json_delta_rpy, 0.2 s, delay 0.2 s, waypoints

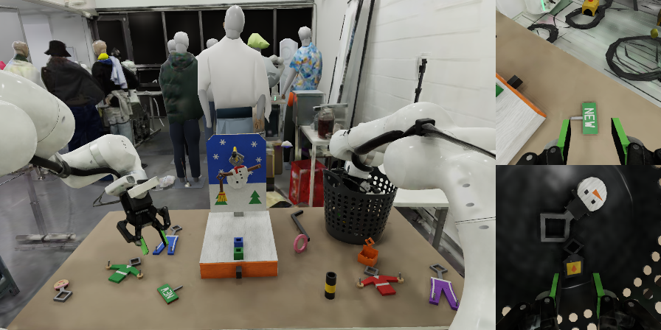R 702 -349 44, -5 19 -98, -48 85 19, 41. L 381 249 137, -54 -47 -70, -66 75 1, 48. Camera -309 -14 611, 94 1 -34, 1 -100 -2

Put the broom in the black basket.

{"right": {"position": {"x": -1.8, "y": 0.4, "z": 47.6}, "rotation": {"roll": 0.0, "pitch": -0.1, "yaw": 0.4}, "grip": 0.55}, "left": {"position": {"x": 0.0, "y": 0.2, "z": 0.0}, "rotation": {"roll": 0.3, "pitch": 0.2, "yaw": 0.0}}}
